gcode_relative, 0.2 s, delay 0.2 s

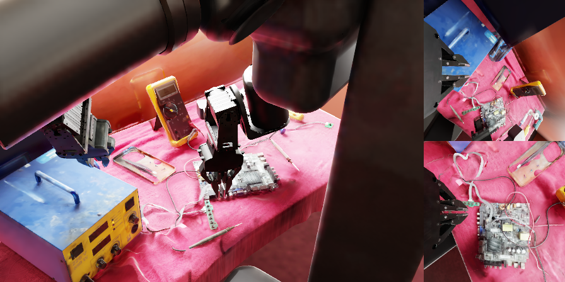R 177 -30 57, 0 1 -100, -62 -79 -1, 5. L 318 169 200, 32 -39 -86, -76 -65 1, 20. Camera -231 518 677, 50 -64 -58, -79 -62 0

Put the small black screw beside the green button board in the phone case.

T1 G91 G1 X5.6 Y-1.0 Z24.2 A-0.1 B0.1 C0.0 S0.0
T2 G91 G1 X0.0 Y0.0 Z0.0 A0.0 B0.0 C0.0 S20.4
